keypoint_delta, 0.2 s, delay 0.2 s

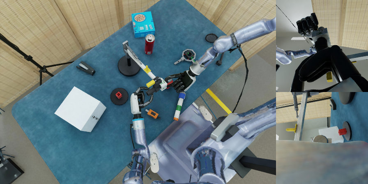R 151 763 287, -99 8 12, 6 98 -19, 69, tips -29 83 127, -43 137 141, -31 76 72, -48 78 65, -63 79 55. L 65 759 235, 79 -33 52, -58 -9 81, 27, tips 9 94 114, 31 116 139, 28 79 84, 44 75 72, 59 76 62. Camera 920, 0 96 30, 100 0 0

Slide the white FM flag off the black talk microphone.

R481500493503538492498459508t503506493i500487499 L500500500516502479485498522t500500500i500499500m500500500
